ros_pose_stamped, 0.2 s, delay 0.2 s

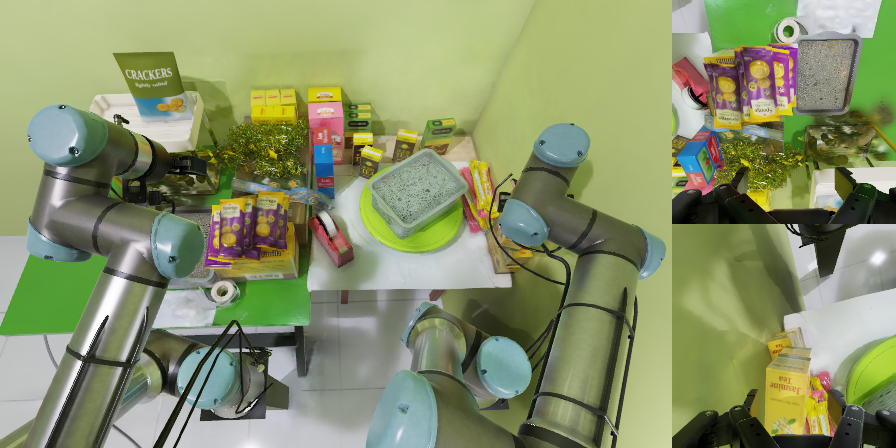R 320 -417 284, 11 -29 -95, 26 93 -26, 74. L 376 356 419, 48 -2 -88, 3 100 -1, 87. Camera -83 43 1013, 48 -1 -88, -3 -100 -1
right_pose: {position: {x: 0.3200, y: -0.4168, z: 0.2835}, orientation: {x: 0.120, y: 0.980, z: -0.139, w: 0.075}}
right_gripper: {position: 0.0736}
left_pose: {position: {x: 0.3757, y: 0.3556, z: 0.4188}, orientation: {x: 0.013, y: 0.968, z: -0.008, w: 0.249}}
left_gripper: {position: 0.0869}

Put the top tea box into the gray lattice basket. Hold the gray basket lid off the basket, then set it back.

right_pose: {position: {x: 0.3237, y: -0.4223, z: 0.2861}, orientation: {x: 0.131, y: 0.981, z: -0.127, w: 0.072}}
right_gripper: {position: 0.0742}
left_gripper: {position: 0.0876}
